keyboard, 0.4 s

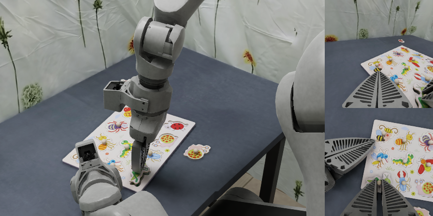R -54 717 791, -13 99 5, 32 -1 95, 11. L -166 730 804, -21 46 86, 95 -12 30, 0. Camera 752, 0 57 82, 100 0 0

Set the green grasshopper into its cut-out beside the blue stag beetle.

R> d2 f6 k1 l1 x6
